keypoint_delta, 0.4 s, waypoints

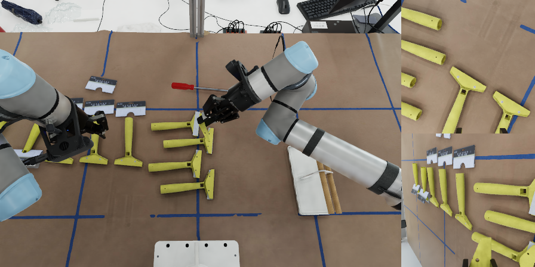R 22 595 274, -74 62 -26, 63 77 3, 27. L -285 577 210, 4 100 2, -90 4 -43, 44. Camera 779, 2 93 37, 100 -2 0

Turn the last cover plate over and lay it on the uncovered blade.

R451552475609607554587547549 L496500503488498493496504497
